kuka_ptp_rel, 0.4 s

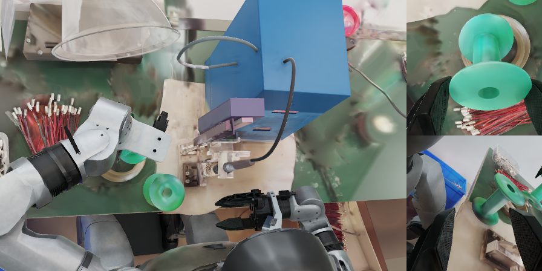R joints 13 -42 10 2 12 -66 71, 88 -84 80, -4 97 -24, 79 18 58, 49. L joints -89 71 -83 -26 -22 35 -64, 239 104 108, -2 -20 -98, -92 39 -6, 63. Camera 143 191 852, 13 -31 -94, -7 -95 30

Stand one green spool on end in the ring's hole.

R: GRIP(49.8)
L: PTP_REL {A1 -2.88, A2 -3.31, A3 -2.74, A4 -2.81, A5 5.96, A6 3.11, A7 -4.39}
L: GRIP(21.5)
